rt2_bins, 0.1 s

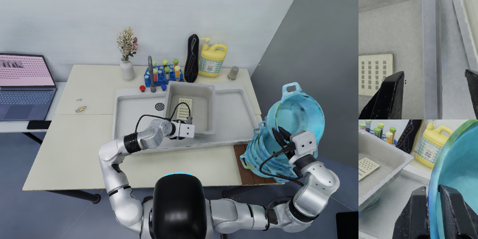R 217 -313 398, 95 25 -21, 31 -91 29, 7. L 321 -46 198, 31 -57 -76, -88 12 -45, 44. Camera -21 27 868, 51 -7 -86, -4 -100 5

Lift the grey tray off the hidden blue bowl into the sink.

0 127 126 123 127 133 128 255 128 128 128 128 128 128 116
